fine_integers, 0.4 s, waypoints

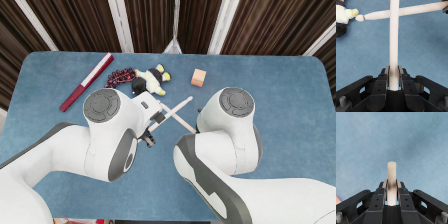R 445 -106 163, 7 7 -99, -79 61 -2, 14. L 433 76 191, 14 -15 -98, -72 -69 0, 14. Camera 233 1 880, 37 1 -93, 6 -100 2
44526,-10596,16262,-13447,27324,440,1415,43277,7606,19117,28039,-11950,2903,1431

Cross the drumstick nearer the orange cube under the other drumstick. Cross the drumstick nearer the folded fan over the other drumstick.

45932,-8455,15010,-13327,27555,573,0,44994,5437,16543,28270,-11569,2716,45
